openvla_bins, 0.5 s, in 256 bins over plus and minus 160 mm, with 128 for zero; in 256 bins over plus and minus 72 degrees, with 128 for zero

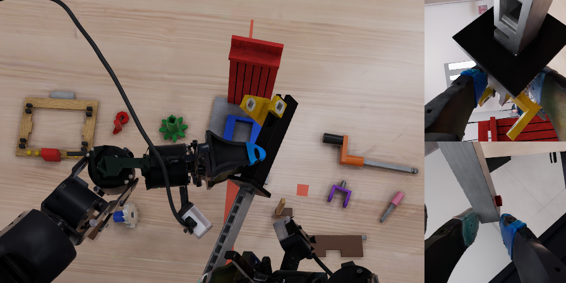R -3 185 709, -80 9 60, 50 66 57, 18. L 63 21 763, 99 -8 9, -7 25 97, 33. Camera 909, 0 -33 -94

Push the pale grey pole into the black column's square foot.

130 125 129 128 128 128 0 128 128 128 128 128 128 0
